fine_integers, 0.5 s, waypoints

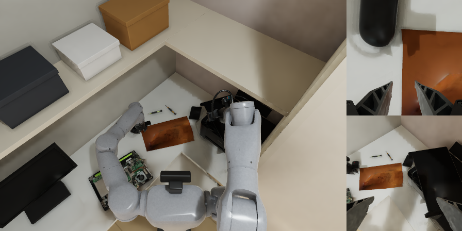R 356 -193 545, 56 10 -82, 15 -99 -2, 82. L 529 227 65, 0 1 -100, 35 -94 -1, 30. Camera -179 7 1339, 56 1 -83, 1 -100 0
35624,-19259,54514,-29291,-2144,-9189,8216,52885,22722,6536,-30841,-5634,-81,2990

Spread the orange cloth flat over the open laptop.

35624,-19259,54514,-29291,-2144,-9189,8216,52488,22426,1324,-30865,-5512,-70,2982
